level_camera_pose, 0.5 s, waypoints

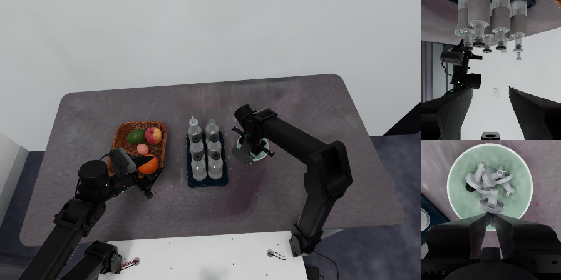R 146 827 461, 5 98 20, 77 8 -63, 10. L -174 670 317, 69 34 64, -68 0 74, 50. Camera 920, -1 86 51, 100 1 0
R537707365505598520577508437010 L456668329569534564432500574050

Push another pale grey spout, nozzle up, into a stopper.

R531698365475589538535545418000 L457668329569534564432500574050
